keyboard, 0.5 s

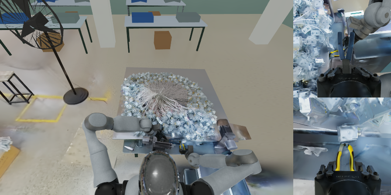R 370 1301 566, -2 78 62, 100 1 3, 53. L 184 1070 536, 63 78 0, -11 9 -99, 20. Camera 1280, 1 72 69, 100 -2 0

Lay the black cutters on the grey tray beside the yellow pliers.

R> a3 r47 s26 i2 q7 z23 L> x20
